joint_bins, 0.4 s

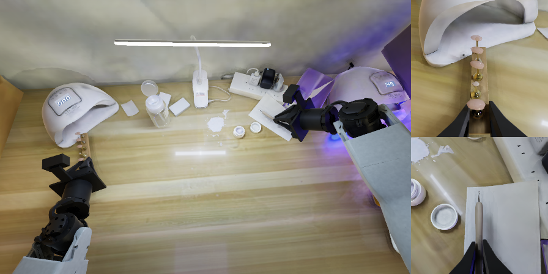R joints -3 -39 11 88 -2 -30 51, 575 -315 43, 42 50 -76, 77 -64 1, 8. L joints -26 4 -6 -110 13 19 -26, 458 250 30, 84 27 -47, 30 -95 0, 19. Camera 309 -84 559, 38 -1 -92, -3 -100 1

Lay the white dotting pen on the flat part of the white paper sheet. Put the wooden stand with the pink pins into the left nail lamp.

128 131 129 120 128 133 125 0 150 129 133 142 132 137 131 38
